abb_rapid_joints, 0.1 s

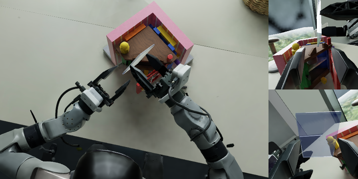R joints -35 -47 23 -25 93 15 -1, 322 2 260, 58 80 16, 74 -43 -52, 63. L joints -19 63 -40 -37 -37 -13 20, 291 46 221, 77 -60 24, -57 -80 -17, 43. Camera 77 -32 936, 25 5 -97, 20 -98 0
T_ROB_R: MoveAbsJ [-35.0,-46.8,23.1,-24.7,93.3,14.5,-0.5], vmax, fine, tool0;
T_ROB_R: g_MoveTo 63.5;
T_ROB_L: MoveAbsJ [-18.6,62.7,-40.0,-36.6,-37.3,-12.8,20.3], vmax, fine, tool0;
T_ROB_L: g_MoveTo 43.1;

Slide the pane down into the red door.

T_ROB_R: MoveAbsJ [-34.8,-45.7,21.1,-25.3,92.6,15.8,0.0], vmax, fine, tool0;
T_ROB_R: g_MoveTo 23.0;
T_ROB_L: g_MoveTo 44.8;
